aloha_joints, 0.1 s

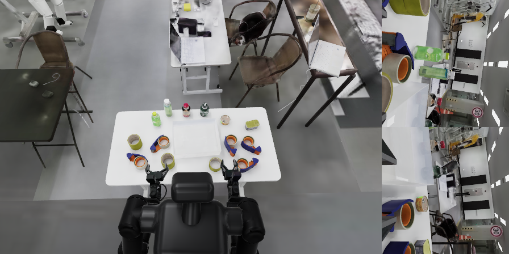R joints 27 -1 0 -101 -7 -12 7, 405 -218 137, 99 10 -11, 9 -99 -10, 68. L joints 26 8 -8 -91 12 -27 7, 391 240 120, 100 5 -5, 5 -99 12, 107. Camera -100 -17 1474, 49 3 -87, 3 -100 -2
[0.447, 0.143, -0.137, -1.584, 0.211, -0.479, 0.128, 1.00, 0.473, -0.021, -0.002, -1.757, -0.128, -0.217, 0.123, 0.63]

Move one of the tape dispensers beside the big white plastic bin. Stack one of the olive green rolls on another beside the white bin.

[0.476, 0.247, -0.187, -1.771, 0.251, -0.224, 0.199, 1.00, 0.591, -0.061, 0.014, -1.903, -0.166, -0.146, 0.037, 0.60]
